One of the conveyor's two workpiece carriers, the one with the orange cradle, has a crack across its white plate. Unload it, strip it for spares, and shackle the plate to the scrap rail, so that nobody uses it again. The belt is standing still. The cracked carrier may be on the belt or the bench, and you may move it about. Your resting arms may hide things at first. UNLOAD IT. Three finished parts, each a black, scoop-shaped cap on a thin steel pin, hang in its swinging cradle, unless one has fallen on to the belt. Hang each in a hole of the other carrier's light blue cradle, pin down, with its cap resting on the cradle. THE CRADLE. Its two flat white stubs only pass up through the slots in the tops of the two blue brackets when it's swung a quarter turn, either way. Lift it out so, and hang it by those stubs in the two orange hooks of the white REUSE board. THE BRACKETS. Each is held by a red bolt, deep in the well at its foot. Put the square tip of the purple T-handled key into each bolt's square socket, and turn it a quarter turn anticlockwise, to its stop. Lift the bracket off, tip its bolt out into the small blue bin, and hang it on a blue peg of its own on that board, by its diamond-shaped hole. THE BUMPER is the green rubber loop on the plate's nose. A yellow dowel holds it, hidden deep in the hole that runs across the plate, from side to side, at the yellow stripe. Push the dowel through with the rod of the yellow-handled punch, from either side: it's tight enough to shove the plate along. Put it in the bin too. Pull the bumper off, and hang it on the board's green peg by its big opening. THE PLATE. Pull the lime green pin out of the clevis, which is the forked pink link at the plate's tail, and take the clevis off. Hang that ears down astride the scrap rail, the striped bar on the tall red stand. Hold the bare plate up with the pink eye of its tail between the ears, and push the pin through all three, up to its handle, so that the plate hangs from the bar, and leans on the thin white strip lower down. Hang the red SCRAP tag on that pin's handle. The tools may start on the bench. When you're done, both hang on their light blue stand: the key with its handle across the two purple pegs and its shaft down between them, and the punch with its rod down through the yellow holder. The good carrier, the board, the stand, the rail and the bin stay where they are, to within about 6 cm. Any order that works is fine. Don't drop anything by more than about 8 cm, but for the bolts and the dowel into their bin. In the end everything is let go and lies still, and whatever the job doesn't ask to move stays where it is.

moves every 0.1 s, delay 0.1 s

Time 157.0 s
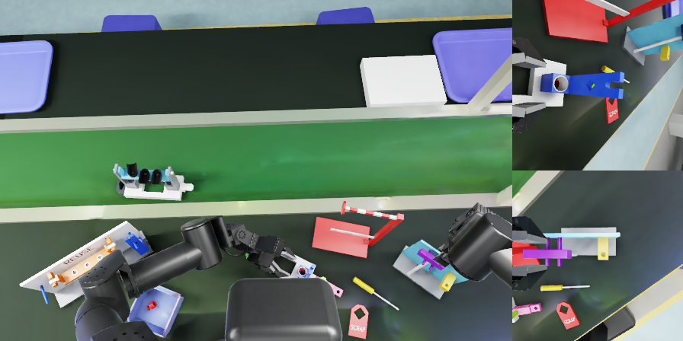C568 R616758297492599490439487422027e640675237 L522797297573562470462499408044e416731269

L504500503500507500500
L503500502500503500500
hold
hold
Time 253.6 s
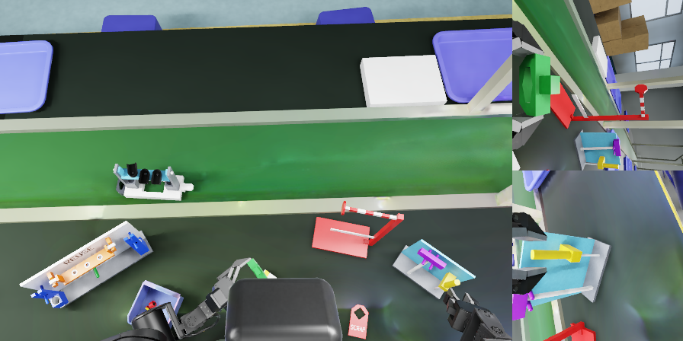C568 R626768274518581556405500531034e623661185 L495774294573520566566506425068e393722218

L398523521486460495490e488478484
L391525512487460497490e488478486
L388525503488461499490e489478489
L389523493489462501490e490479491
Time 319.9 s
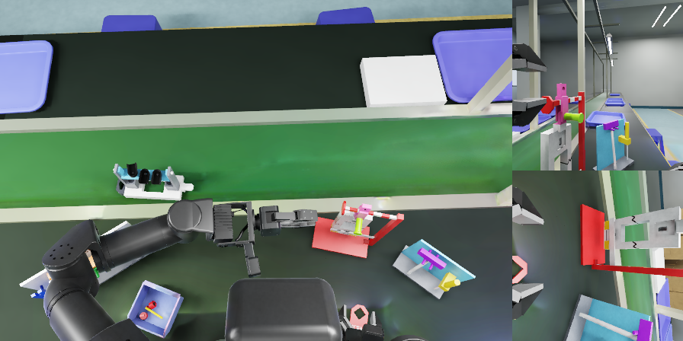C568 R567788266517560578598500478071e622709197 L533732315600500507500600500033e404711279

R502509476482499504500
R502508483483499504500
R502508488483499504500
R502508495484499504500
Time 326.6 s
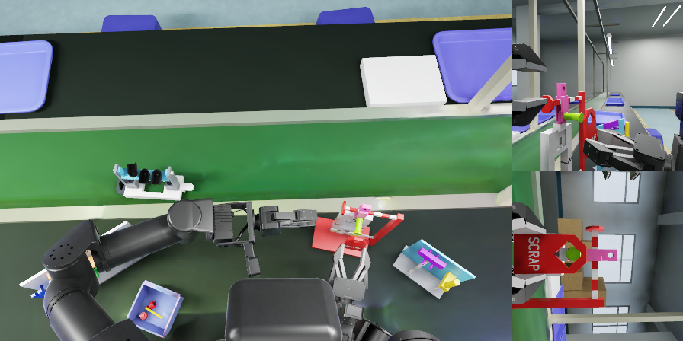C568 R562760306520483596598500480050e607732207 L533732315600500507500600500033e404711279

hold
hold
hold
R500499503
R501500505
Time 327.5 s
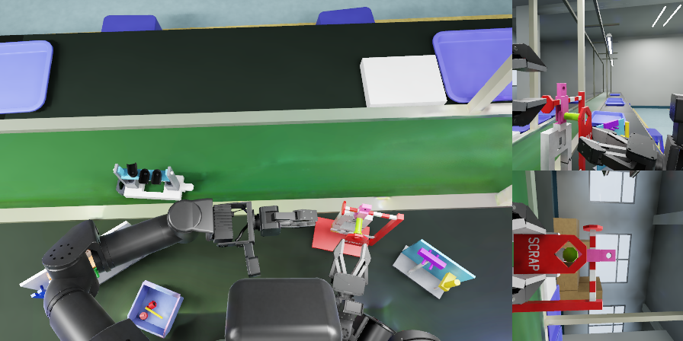C568 R562759308520481596598500479050e606733209 L533732315600500507500600500033e404711279

R501499503
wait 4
R500500501
R500500502
R501500502
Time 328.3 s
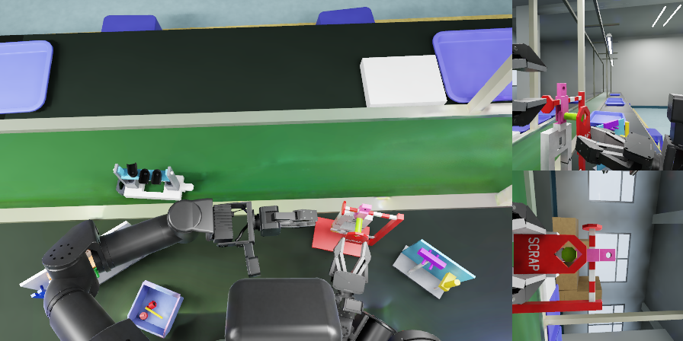C568 R562759309521481596598500479050e606733210 L533732315600500507500600500033e404711279

R501500502
R500500502
R501500503
R501500504
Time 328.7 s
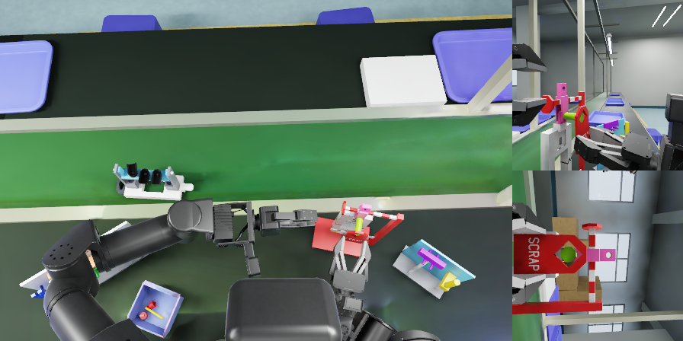C568 R562759310521481596598500479050e606733210 L533732315600500507500600500033e404711279

R501500504
R501500504
R501500504
R501500504
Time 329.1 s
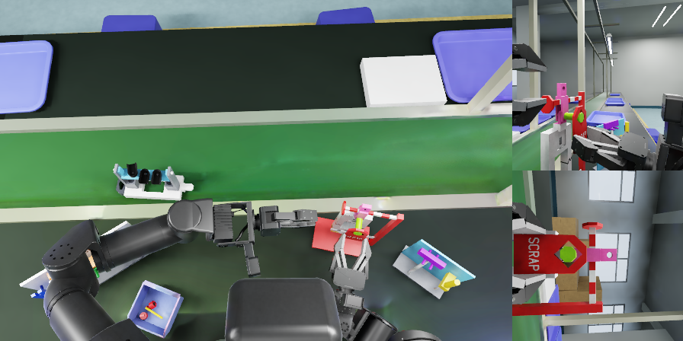C568 R563759311521481596598500479050e606734211 L533732315600500507500600500033e404711279

R501500502
hold
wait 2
R501501503
R501501506
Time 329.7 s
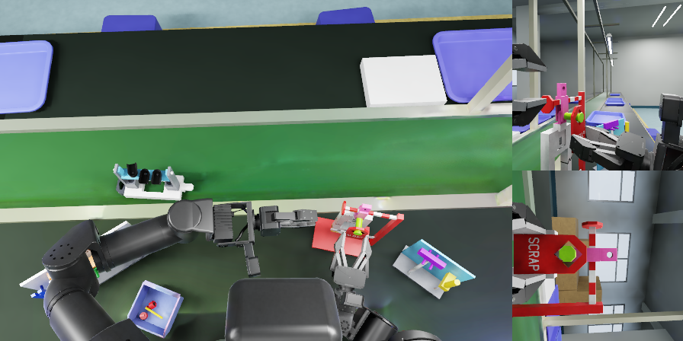C568 R563759312521481596598500479050e606734211 L533732315600500507500600500033e404711279

R501500506
R500500503
R501501503
R501502504
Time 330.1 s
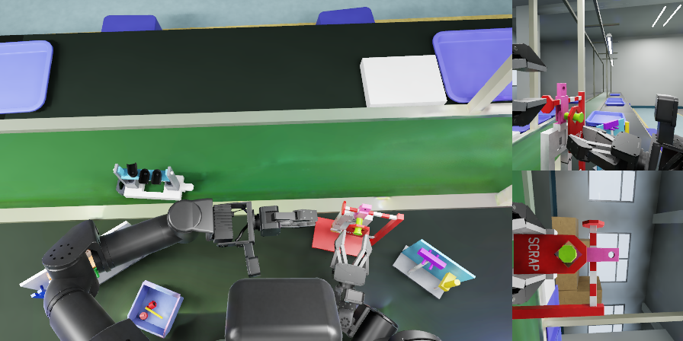C568 R563759314521481596598500479050e605734212 L533732315600500507500600500033e404711279

R501503504
R500502504
R500501502
hold
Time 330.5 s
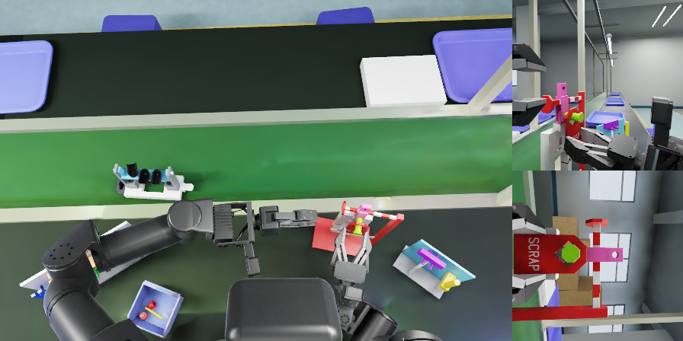C568 R564760316521481596598500479050e605735213 L533732315600500507500600500033e404711279

hold
hold
R500500500500500500522
R500500500500500500522
R500500500500500500518
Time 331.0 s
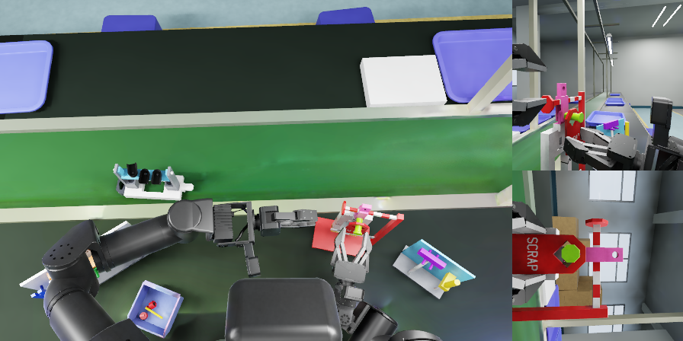C568 R564760316521481596598500479058e605735213 L533732315600500507500600500033e404711279

R500500500500500500505
hold
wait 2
R497502488
R494505477
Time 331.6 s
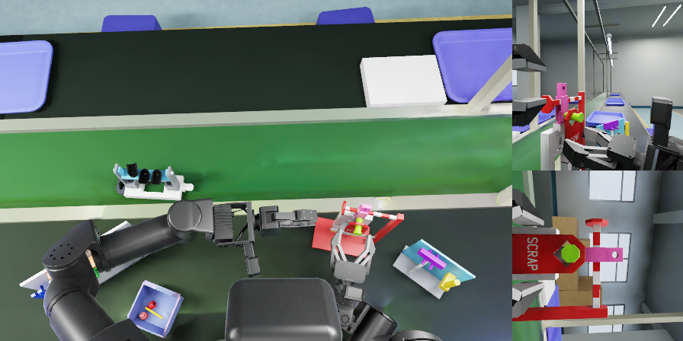C568 R564760315521480596598500479069e605735213 L533732315600500507500600500033e404711279

R494502474
R495497478
R496494482
R498498489
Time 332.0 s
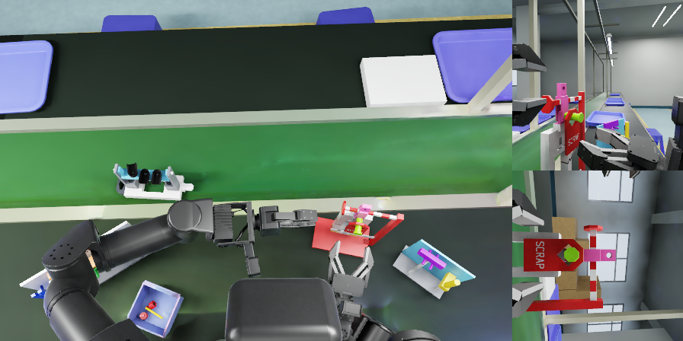C568 R561759306521480596598500479069e605733208 L533732315600500507500600500033e404711279

R498492486
R496485480
R497490485
R500498495
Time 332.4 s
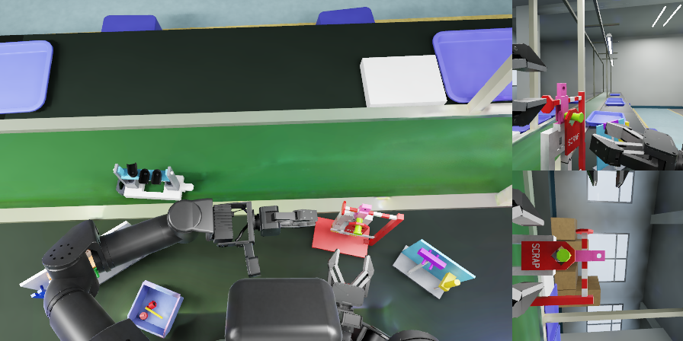C568 R560755301521480596598500479069e607731205 L533732315600500507500600500033e404711279

hold
hold
hold
hold
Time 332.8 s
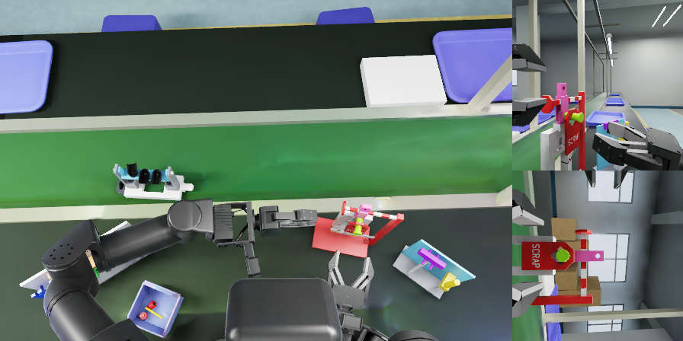C568 R560755300521481596598500479069e607730204 L533732315600500507500600500033e404711279

hold
hold
hold
hold
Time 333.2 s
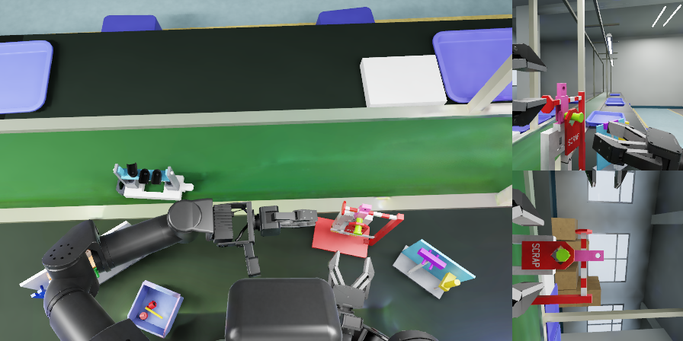C568 R560755300521481596598500479069e607730204 L533732315600500507500600500033e404711279

hold
hold
hold
hold
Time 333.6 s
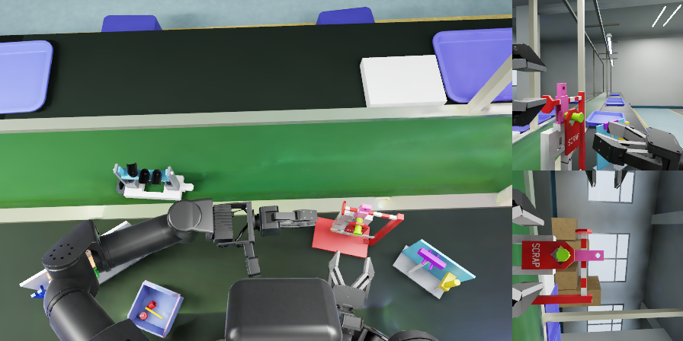C568 R560755300521481596598500479069e607730204 L533732315600500507500600500033e404711279

done
